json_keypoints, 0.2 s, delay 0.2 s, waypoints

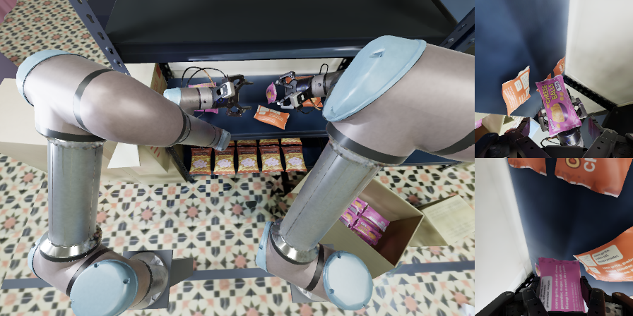R 661 -197 102, 35 75 -56, -80 -7 -59, 61. L 614 -101 147, 30 -92 -27, 58 -5 81, 88. Camera 65 -19 747, 43 -2 -90, -3 -100 1
{"right": {"points": [619.4, -286.7, 169.0, 693.5, -193.6, 125.7, 628.7, -199.6, 77.6]}, "left": {"points": [578.5, 9.3, 179.3, 645.3, -103.4, 190.7, 583.2, -97.7, 103.0]}}

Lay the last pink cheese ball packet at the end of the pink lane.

{"right": {"points": [620.4, -287.5, 168.8, 678.5, -195.7, 113.8, 645.6, -198.5, 89.6]}, "left": {"points": [605.2, -26.7, 159.7, 673.9, -138.1, 171.5, 587.5, -146.3, 108.3]}}
